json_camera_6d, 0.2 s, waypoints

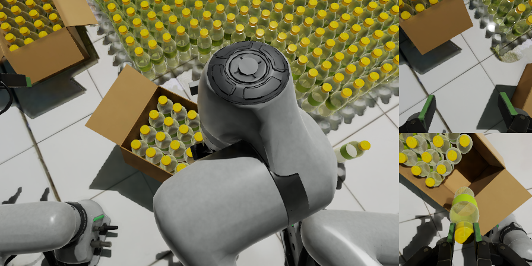R 54 41 540, 4 28 96, 96 -29 5, 30. L -470 -125 630, 6 -17 98, 100 -3 -6, 90. Camera 925, -3 -28 -96
{"right": {"position": [0.054, 0.041, 0.540], "rotation": [-0.292, -0.916, 0.274, 0.956, -0.290, 0.047], "gripper": 0.030}, "left": {"position": [-0.470, -0.125, 0.630], "rotation": [-0.040, -0.985, -0.169, 0.998, -0.030, -0.062], "gripper": 0.090}}

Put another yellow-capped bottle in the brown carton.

{"right": {"position": [0.036, 0.089, 0.541], "rotation": [-0.288, -0.915, 0.282, 0.957, -0.284, 0.054], "gripper": 0.000}, "left": {"position": [-0.470, -0.125, 0.630], "rotation": [-0.040, -0.985, -0.169, 0.998, -0.030, -0.062], "gripper": 0.090}}
